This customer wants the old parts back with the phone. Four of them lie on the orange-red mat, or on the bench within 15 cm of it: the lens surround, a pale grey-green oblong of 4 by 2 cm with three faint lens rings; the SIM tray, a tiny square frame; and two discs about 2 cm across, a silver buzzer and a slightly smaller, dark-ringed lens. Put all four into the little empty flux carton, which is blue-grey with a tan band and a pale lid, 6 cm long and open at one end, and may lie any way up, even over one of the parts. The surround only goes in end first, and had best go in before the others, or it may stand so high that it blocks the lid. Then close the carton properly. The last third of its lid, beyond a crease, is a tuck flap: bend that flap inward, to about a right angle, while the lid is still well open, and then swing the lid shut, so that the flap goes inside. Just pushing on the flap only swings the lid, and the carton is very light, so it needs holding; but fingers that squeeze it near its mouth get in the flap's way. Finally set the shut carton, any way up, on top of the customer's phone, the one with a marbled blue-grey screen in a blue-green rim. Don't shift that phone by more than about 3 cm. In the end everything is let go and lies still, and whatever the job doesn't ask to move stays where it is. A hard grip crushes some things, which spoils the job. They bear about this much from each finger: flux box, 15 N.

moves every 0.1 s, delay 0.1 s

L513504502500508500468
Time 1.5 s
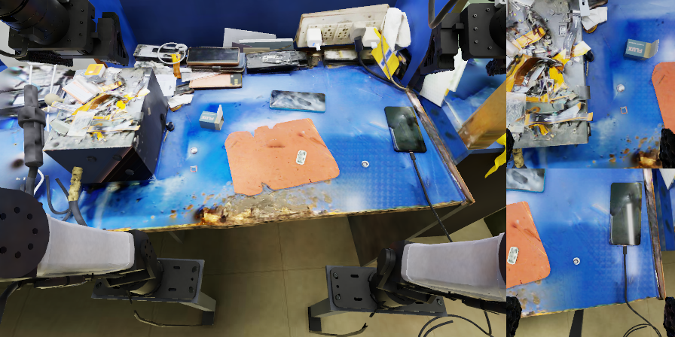C558 R574567333503589545600500494094 L435566341503589546600499495094

L525508504500515501468
L533515509500522501483
L534518513501526501500
L531521518502527501500
L530523522503528501500
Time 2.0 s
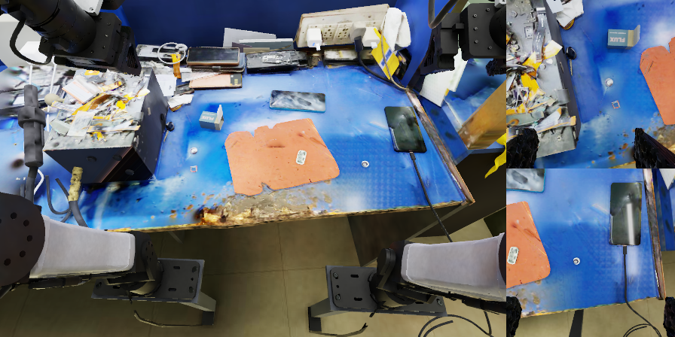C558 R574567333503589545600500494094 L444572342511590541597500474063

L529526525503529500500
L527527526503529500500
L526527526503529499500
L526527525503530499500
L525528525503531499500
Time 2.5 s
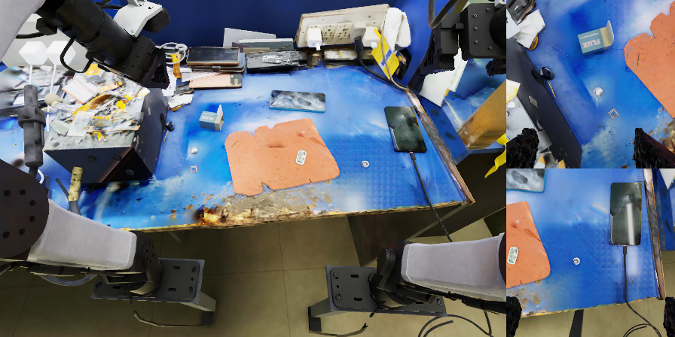C558 R574567333503589545600500494094 L452585350522591534584500445063

L524529524503531499500
L523531523503531499500
L523532522503531499500
L522532521503531498500
L521533521502531498500
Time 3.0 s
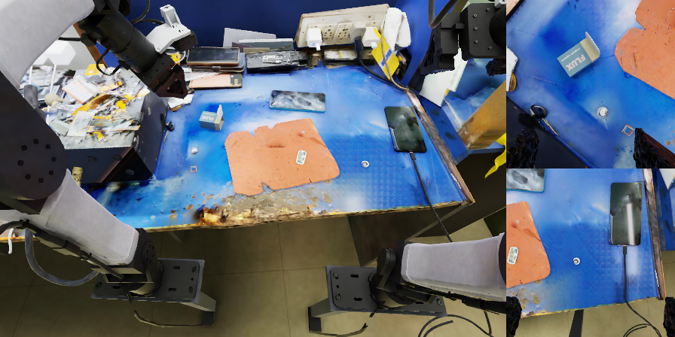C558 R574567333503589545600500494094 L457598359531592524561501421063

L519532520502531498500
L518530521502531498500
L517526523504531497500
L516524524505531497500
L514527521504531497500
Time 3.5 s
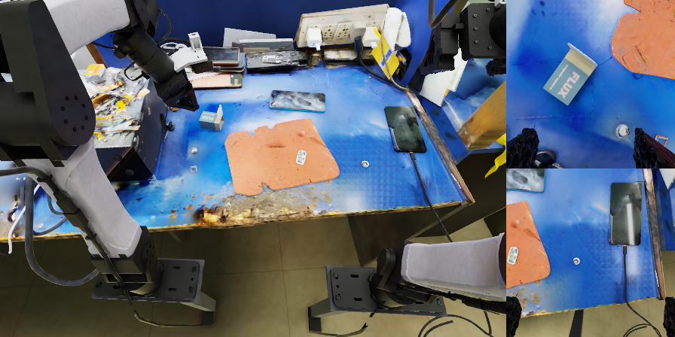C558 R574567333503589545600500494094 L460613367536593511531499405063

L512528519502531497500
L510518512502524497500
L507516509501522497500
L505514504500520497500
L504516505499520497500
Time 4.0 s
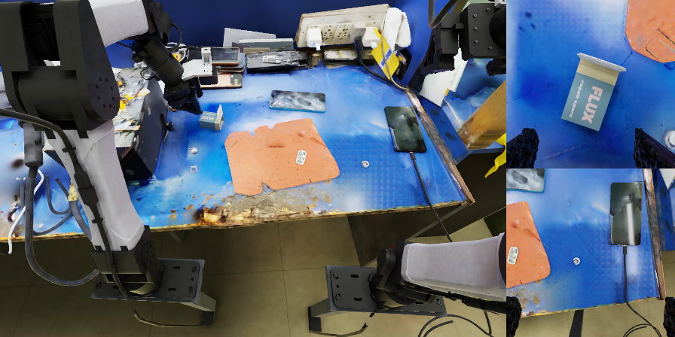C558 R574567333503589545600500494094 L461623376537593505504504400063

L504514497496515497500
L502512492495513497500
L500508491494511497500
L499507492495511497500
L498508492494510497500
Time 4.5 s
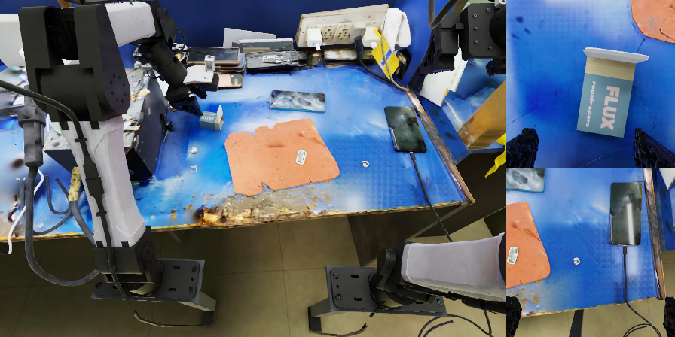C558 R574567333503589545600500494094 L461628379536593501488506401063

L497508490493508497500
L496508490493508497500
L496508489493508497500
L497507489493507497500
L499504488493505497500
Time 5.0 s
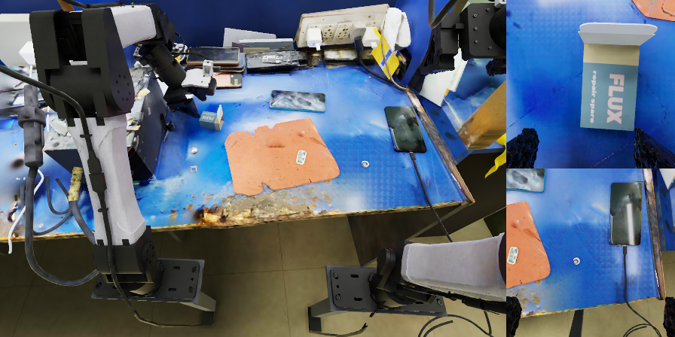C558 R574567333503589545600500494094 L459631380536593498479506402063

L501502488493503497500
L501500488493502497500
L501500488493501497500
L501500488493501497500
L502501489494500497500
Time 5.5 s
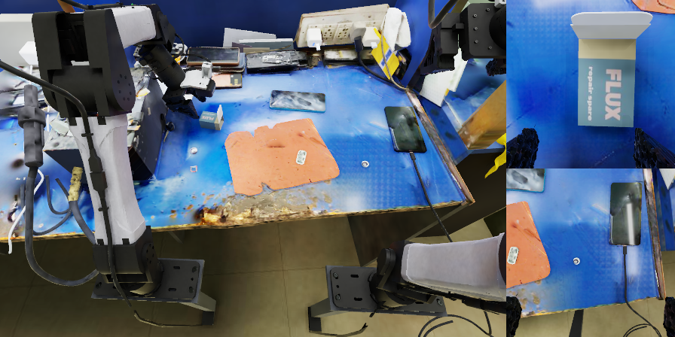C558 R574567333503589545600500494094 L458632379537593496477505403063

L502500490495500498500
L502500493496500498500
L502499496
hold
hold
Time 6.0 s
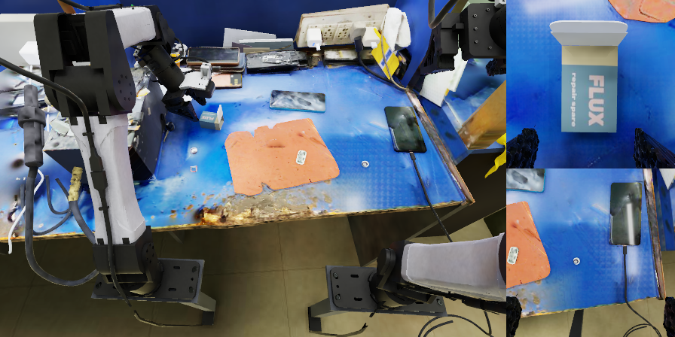C558 R574567333503589545600500494094 L459632377539592491477500403063

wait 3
L503505500
L506510499
L508513498
L508513498
L507513500
L509512501501499499500
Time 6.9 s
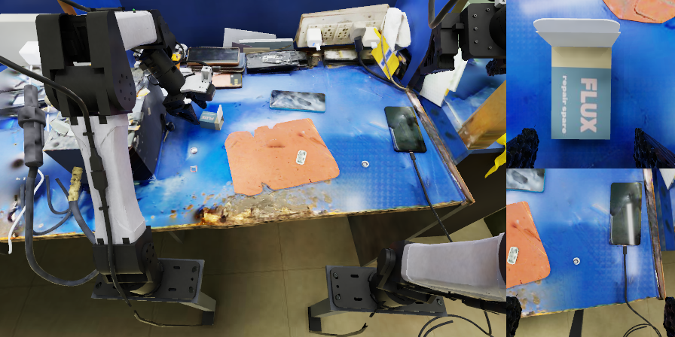C558 R574567333503589545600500494094 L459634376539592490477499403063

L510513501
L510514500
L510516500
L510515499
L508513500
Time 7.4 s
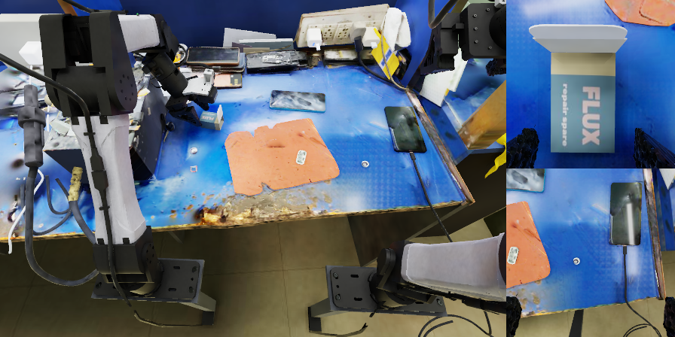C558 R574567333503589545600500494094 L461636375540591490477500403063

L507510500
L506509501
L506509500
L505509499
L505507499
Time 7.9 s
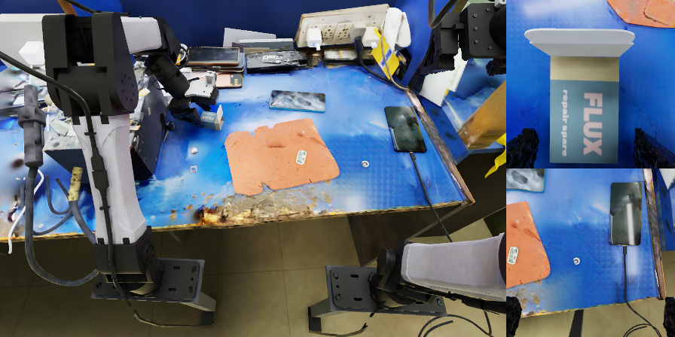C558 R574567333503589545600500494094 L462638375540591490477500403063

L503504501
L501502502
hold
hold
hold
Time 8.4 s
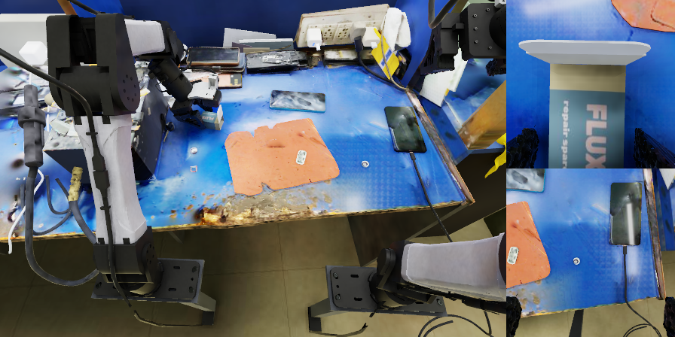C558 R574567333503589545600500494094 L463639376540591491478500402063

L499500499499500500473
L500500499499500500473
L500500499499500500486
hold
hold
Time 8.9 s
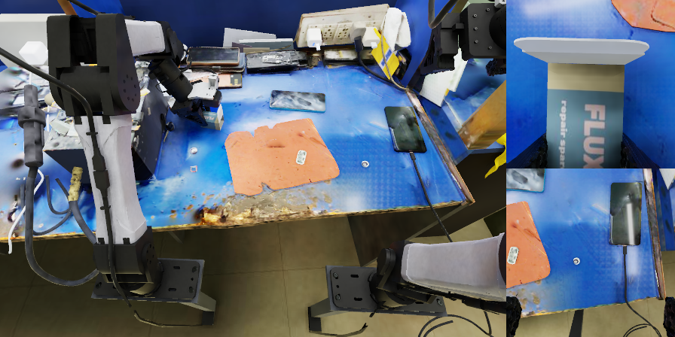C558 R574567333503589545600500494094 L463639376540591491478500402037

hold
L499474499
L500450499
L499452500
L500464498
L500479491
L500483493
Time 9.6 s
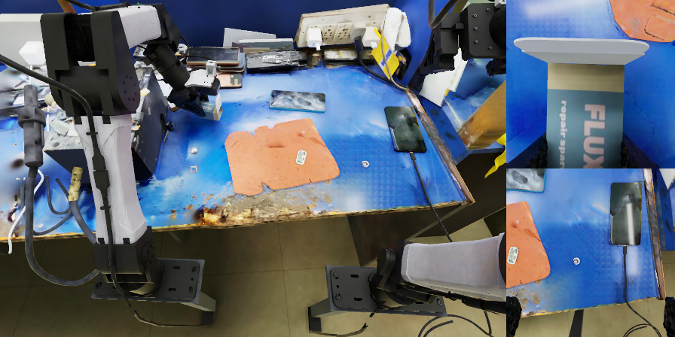C558 R574567333503589545600500494094 L463631376540591490478498402037

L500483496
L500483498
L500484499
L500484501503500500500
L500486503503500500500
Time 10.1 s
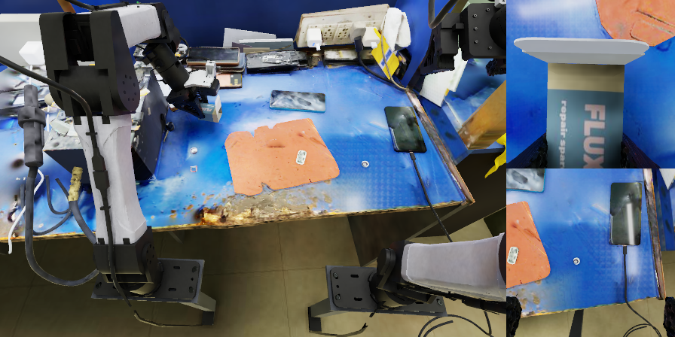C558 R574567333503589545600500494094 L462629375540591488478497402037

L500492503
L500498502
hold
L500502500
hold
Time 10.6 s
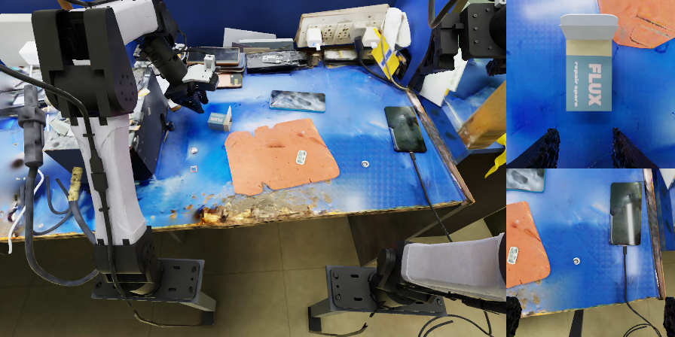C558 R574567333503589545600500494094 L462626376540591490478499402036

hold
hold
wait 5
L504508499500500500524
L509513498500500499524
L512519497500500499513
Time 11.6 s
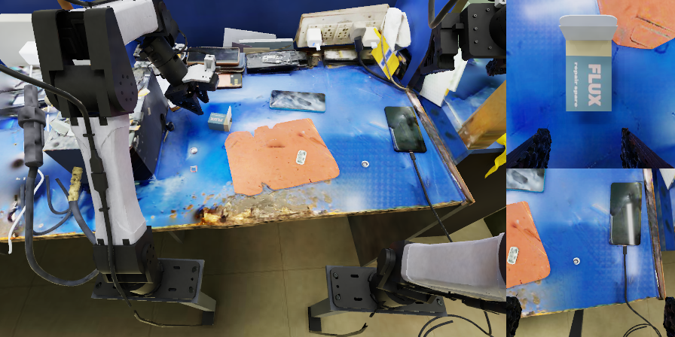C558 R574567333503589545600500494094 L463627375540591489478498402059

L514522498
L510515503502499499500
L508514505503498499500
L507513506504498498500
L507516503503498498500
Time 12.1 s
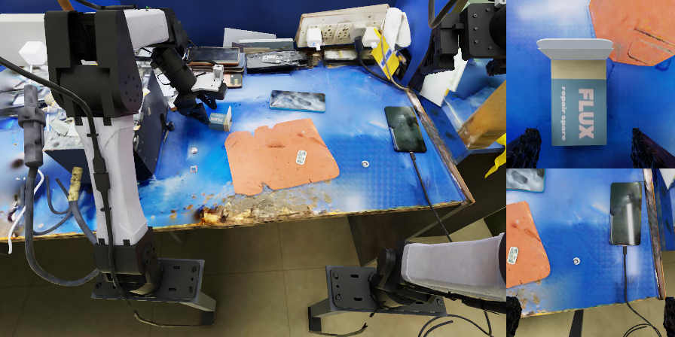C558 R574567333503589545600500494094 L467633373540591488478496402060

L506511504503499499500
L506508506503499499500
L506508506503499499500
L505511504503499499500
L505513503
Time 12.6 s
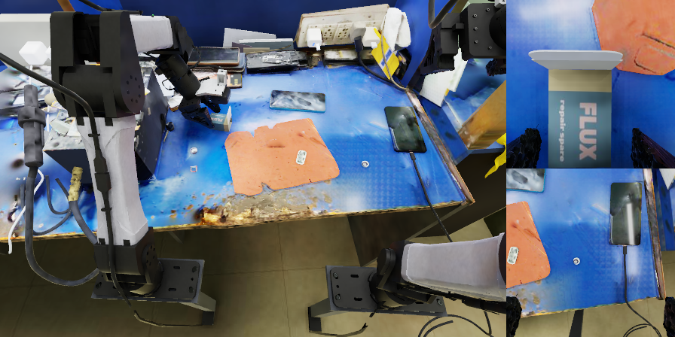C558 R574567333503589545600500494094 L469636373541591489479497402060

L505514502
L504510504
L503508504
L502506503
L501506502
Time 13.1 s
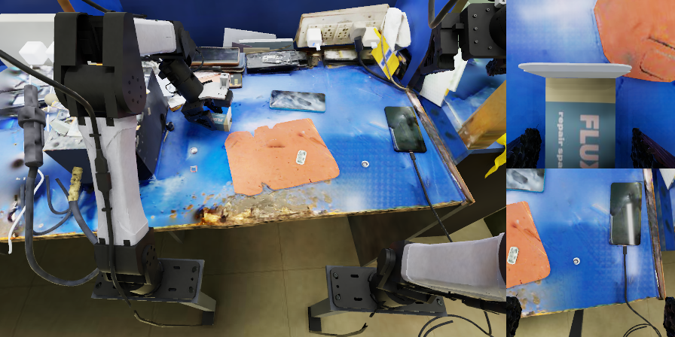C558 R574567333503589545600500494094 L470638373541591489479498402060

L501505502
L501503502
L501501502
hold
hold
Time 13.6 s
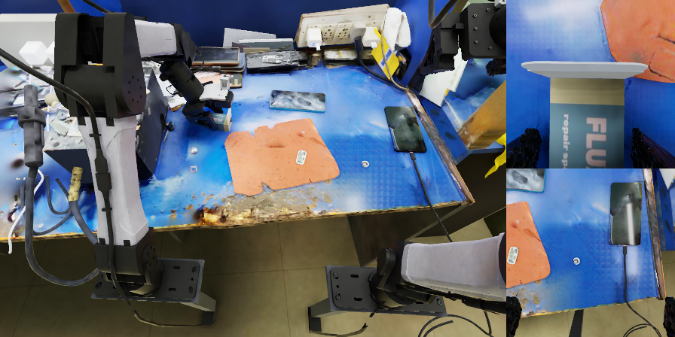C558 R574567333503589545600500494094 L471639374542591491479500402060

L500501498
L500501498
hold
hold
hold
L500500500499500499476
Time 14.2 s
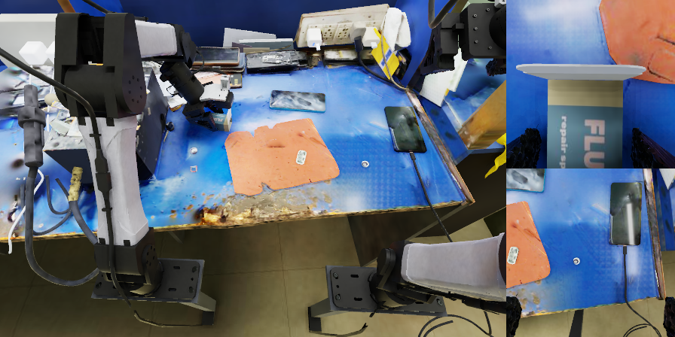C558 R574567333503589545600500494094 L471639373542590491479499402060

L501500500499500499476
L500500500499500500487
hold
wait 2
L505478500500500500495
L510456499500500500495
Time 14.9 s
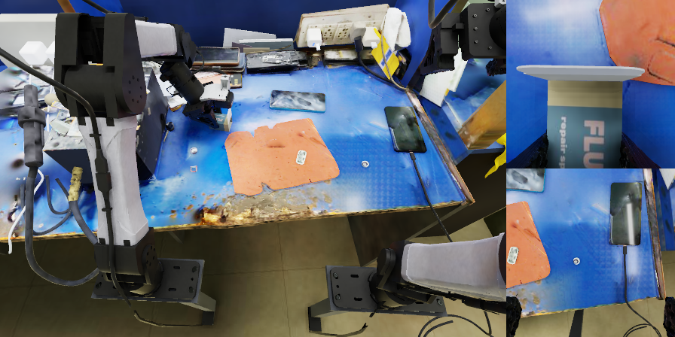C558 R574567333503589545600500494094 L471638373542590490479499402037

L509458499500500500495
L506468497500500500508
L501480494
L498486495
L499486498
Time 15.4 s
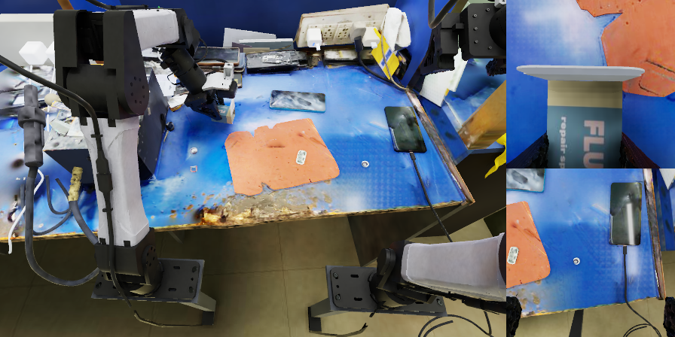C558 R574567333503589545600500494094 L474631374542590489479498402037

L499486499
L499487500
L499489501
L499493502
hold
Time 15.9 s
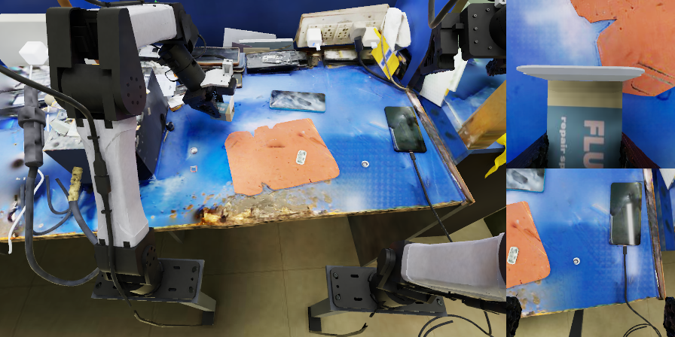C558 R574567333503589545600500494094 L474627373542590490479499402037

hold
L500503500
L500503500
L500503500
L500503500
L500503500
L500503500
L500503500
L500503500
R496510510500501499460 L504497500499500495500
R491521520499503498460 L508491501498500490500
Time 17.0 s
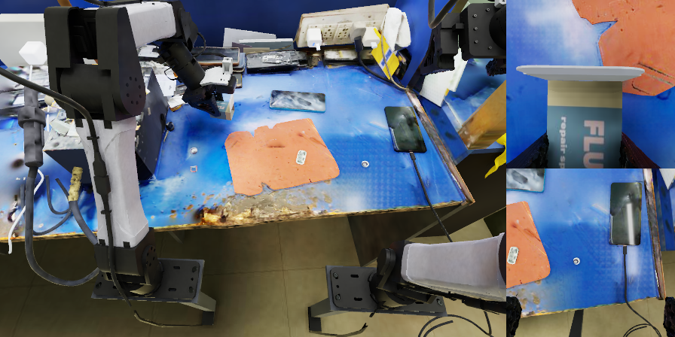C558 R574567333503589545600500494075 L474627373542590491479500402037

R489529529499504497465 L512486501498501486500
R495520525501505497485 L509489501498501489500
R497519527503508496492 L510492499497501488500
R493520529505508495500 L513493498496502487500
R487526532504508495500 L516492499496503484500
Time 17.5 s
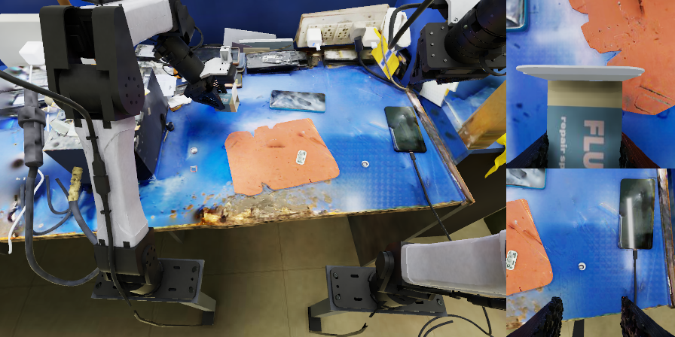C558 R568578340506591542600496494040 L478621374555583491480502402037

R491519526504508496500 L512496500496502488500
R491518525506509496500 L512498499496502487500
R488519524507509495500 L513498499495502486500
R482525525507509495500 L516495500496503484500
R487517521506508496500 L512498500497502487500
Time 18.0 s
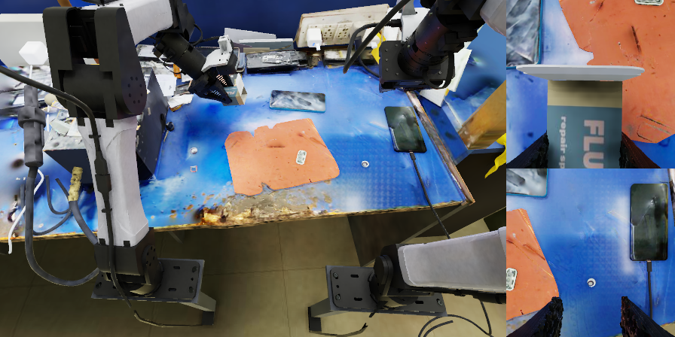C558 R560588346511590542599492491040 L484616375567573489479504402037

R487518520508509496500 L512498499496502486500
R484520518509510496500 L514496500496502485500
R478526517510509496500 L517495501496502483500
R484517515508508497500 L512498500497502487500
R485517514510509497500 L514497500496502486500
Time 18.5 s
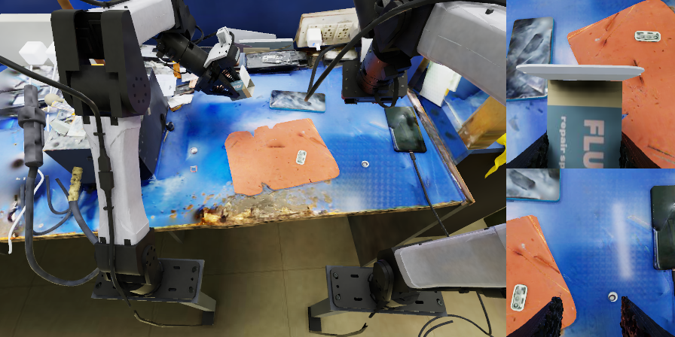C558 R550599350516588545599488487040 L489613376578562487479505402037

R482518512512509497500 L516495501497502485500
R476526508512509497500 L519494501496502483500
R483518508510508498500 L514498500496502487500
R485516508512509499500 L515497500497502486500
R483518505514509500500 L518495500497502485500
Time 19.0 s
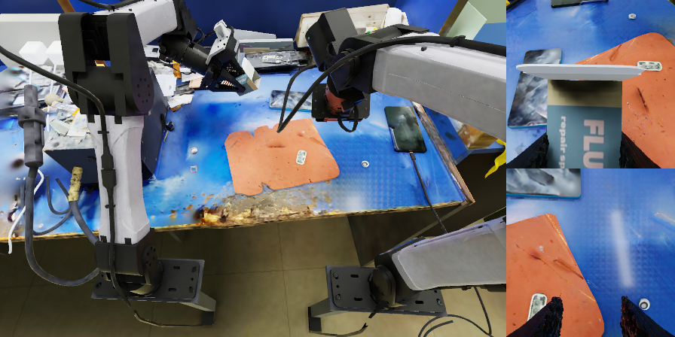C558 R542607351520583551598487482040 L493609377586549486480506402037

R478525499515508499500 L521494500497503483500
R483517502512507500500 L518498500497502486500
R486515502514508501500 L518497501497502486500
R486517500516509502500 L518496501497502485500
R484523493516508501500 L519496503497502483500
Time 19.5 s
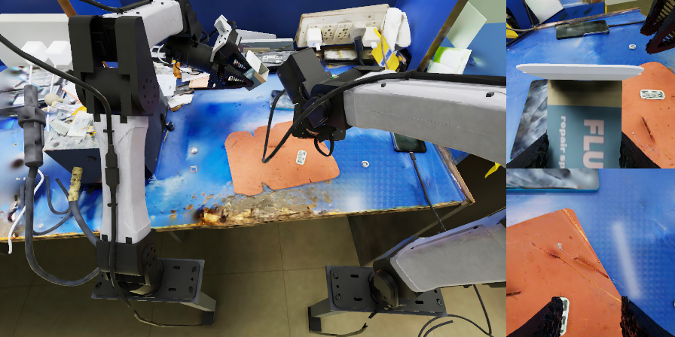C558 R533618347522577559597489478040 L499605377592535484480508402037

R486517496514507501500 L517499502498502486500
R491511500514507502500 L511501501498501490500
R494508500514507503500 L507503501499501494500
R496509497513506503500 L504505502500501496500
R496509497511505502500 L503507502500501497500
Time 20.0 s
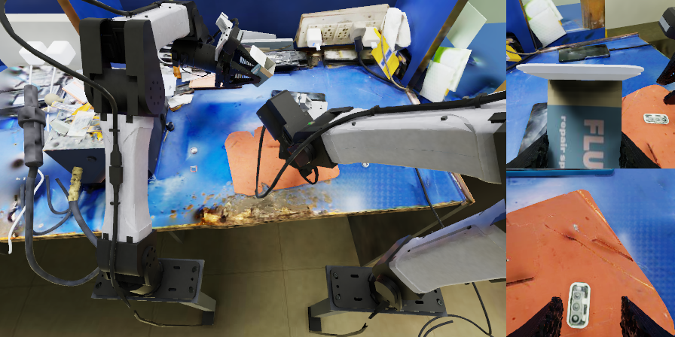C558 R527626342522571566597493476040 L502603377595526482480508402037

R497506500510505502500 L503508502
R498504501509505502500 L503509501
R499503500508505501500 L503509500
R500504499507505500500 L502505499
R501504499507504500500
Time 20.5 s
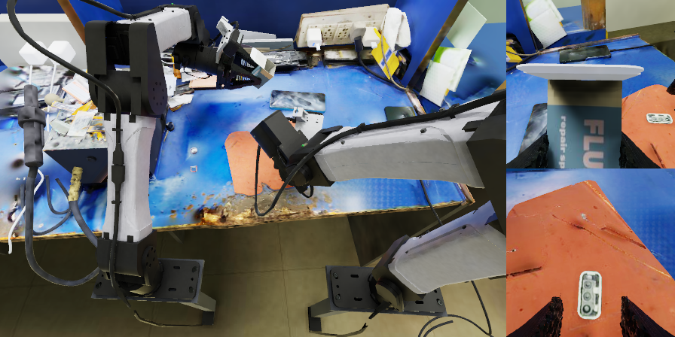C558 R525629340521568571596497474040 L503605378595524482479508403037

R502505498507504500500
R503503499506504500500
R502500501505504499500
R503498503504504499500
R504498503504503499500
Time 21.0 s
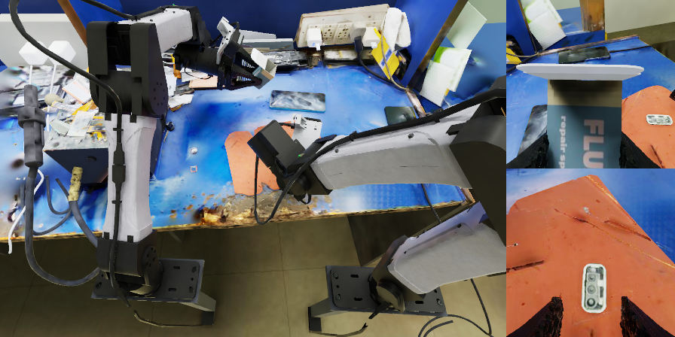C558 R524631339521566572596499473040 L503605378595523481479508403037

R504498503504503499500
R504498503504503499500
R504499501503503498500
R504500500
R502500499
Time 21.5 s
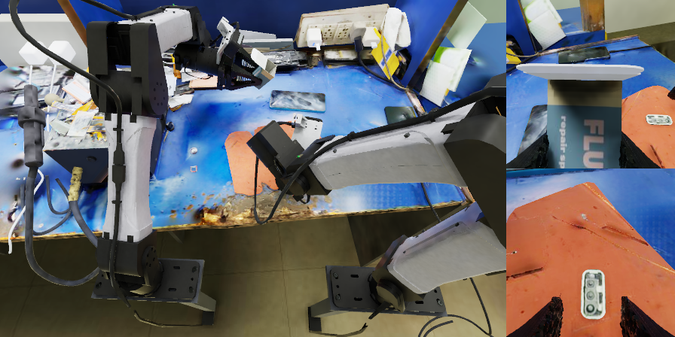C558 R525630340523563574596499471040 L503605378595523481479508403037

hold
hold
hold
hold
R501509502
R501515504499500501500
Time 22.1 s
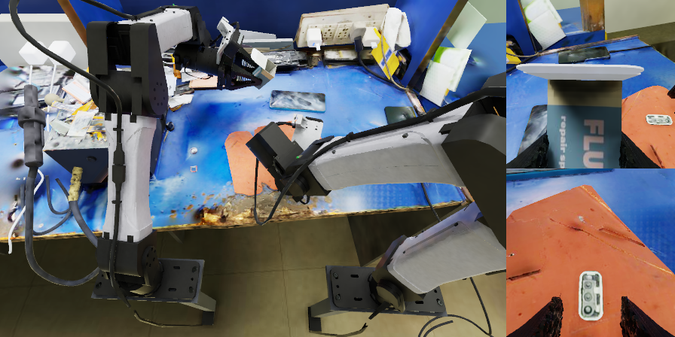C558 R525630340524563574595499470040 L503605378595523481479508403037

R502518505
R500514506
R498510508501499503500
R497507507500499503500
R497507506500498502500
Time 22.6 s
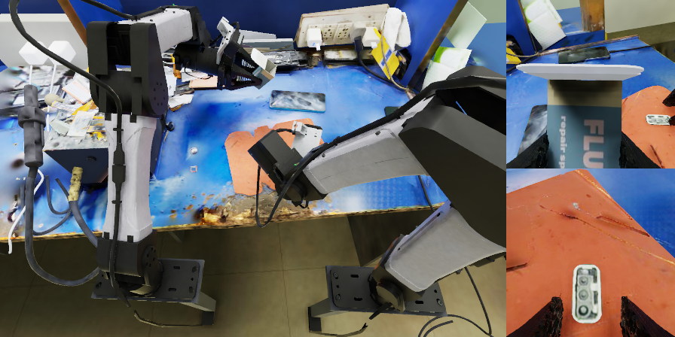C558 R526636341525563574595499469040 L503605378595523481479508403037

R497508504499498502500
R498510503499498502500
R498510502498498501500
R498507503498498501500
R498504502498498501500
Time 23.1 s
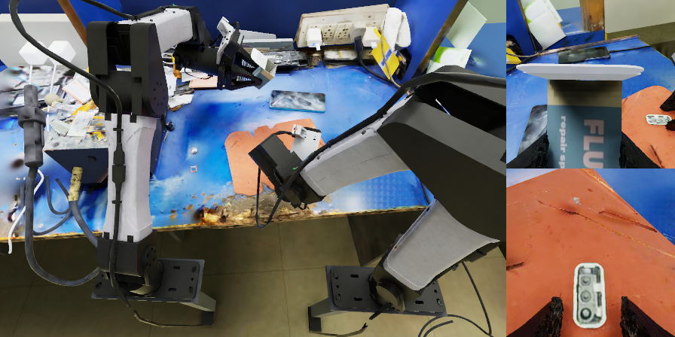C558 R526639341525562575595500468040 L503605378595523481479508403037

R499504501498497501500
R499504501497497500500
R499504501497497500500
R499504500497498500500
R499504500497498500500
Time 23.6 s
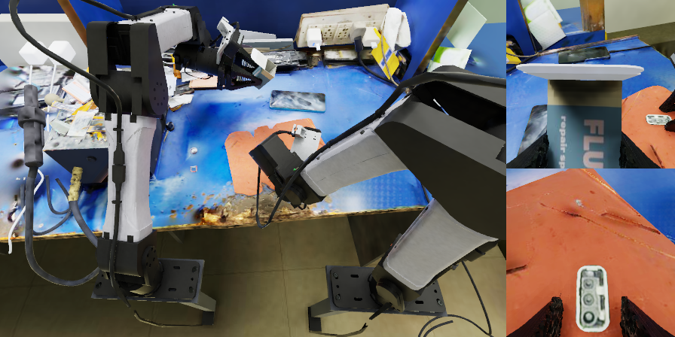C558 R526639342524561575595501469040 L503605378595523481479508403037

R499504499497498500500
R499504499497498500500
R499503498497498500500
R499503498
R500503498
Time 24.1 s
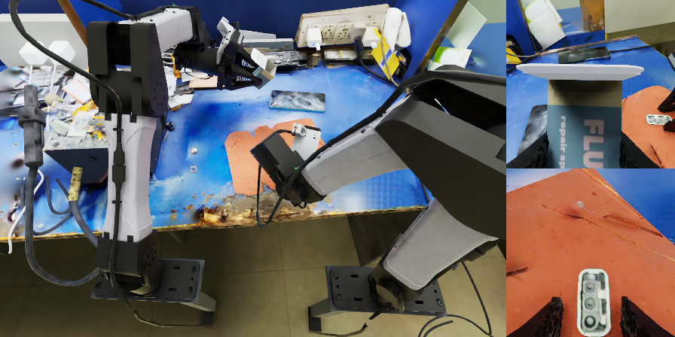C558 R526639343523562575595501470040 L503605378595523481479508403037

R500503497
R500503497498499500474
R499503498498500500474
R501503497498500499486
R501503497498500499493
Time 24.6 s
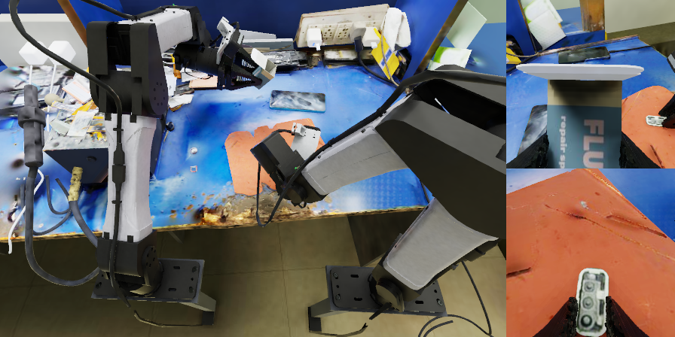C558 R525639343522562575595502470021 L503605378595523481479508403037

R501503497498500499493
R501503497498500499493
R501503497
R501503497
R501503497
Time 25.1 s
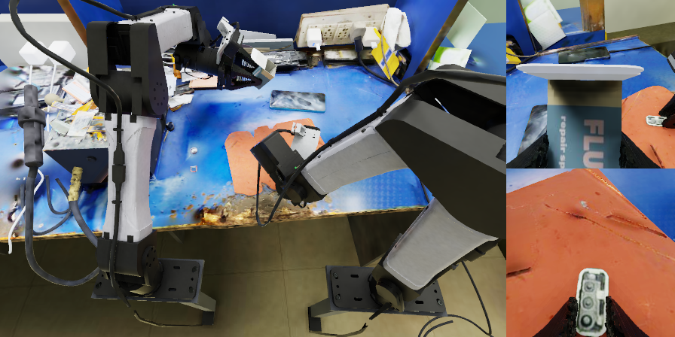C558 R525639343522562575595501470021 L503605378595523481479508403037

R501503498
R501503498
R501503498
R501503498
R501503498
R501503498
R501502498
R501502498
R501492498
R501482498
R501475500495501506490
R499467504493503513490
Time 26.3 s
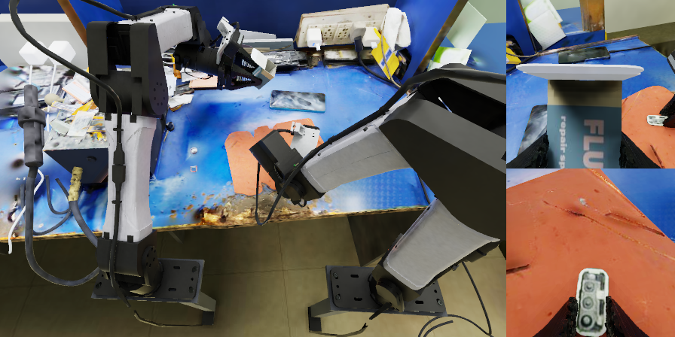C558 R526638341523566571596498471021 L503605378595523481479508403037

R496461512492505520504
R493456518494507523500
R489451523496508525490
R488450524497508525490
R488449525497507525504
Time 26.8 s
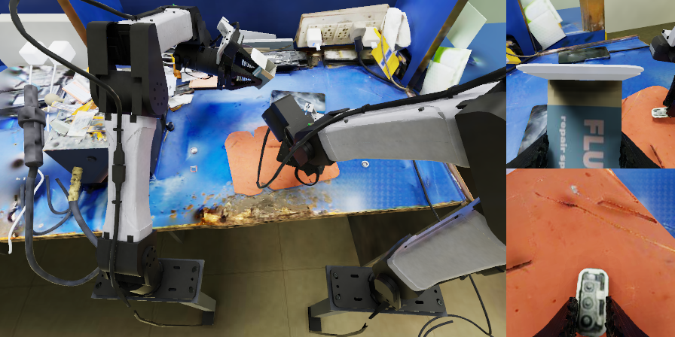C558 R526632342510585551592511463021 L503605378595523481479508403037

R489449526498507525500
R489448526498507525490
R489448527498507525490
R489450528498507525504
R489454528497507524500
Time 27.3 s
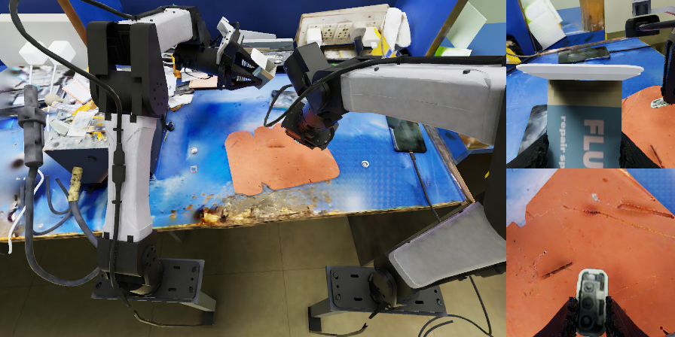C558 R524620347489593536582529451021 L503605378595523481479508403037

R490459527495506523490
R489459526495506522490
R490457527496506522504
R490457527496506522500
R491457527496506522490
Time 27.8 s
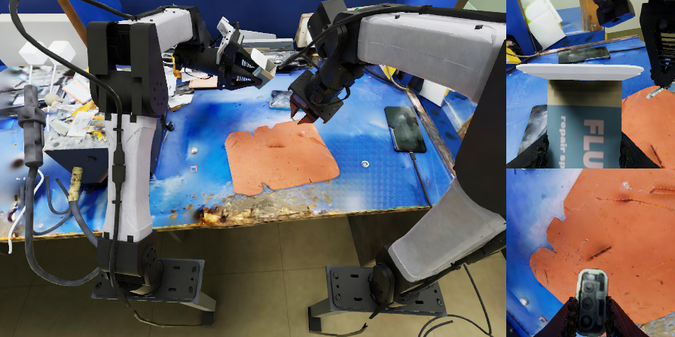C558 R521610353465592521568540438021 L503605378595523481479508403037

R491458527495506522490
R491459526495506522504
R491459525495506522500
R492460525495506521490
R492460525495506521490
